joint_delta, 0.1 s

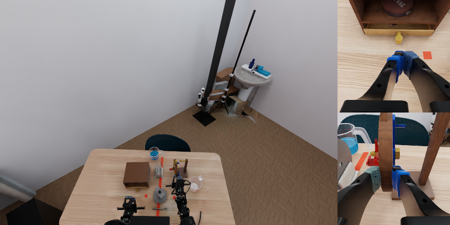R joints 10 17 -20 65 19 -8 21, 380 -124 120, 97 10 -22, 10 -99 -2, 16. L joints 20 -38 33 104 -40 35 -4, 224 162 102, 82 3 -57, 4 -100 1, 1. Camera -54 -70 1204, 71 1 -71, 2 -100 1

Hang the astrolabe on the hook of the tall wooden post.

R507512508496503512511484 L500500500500500500500501
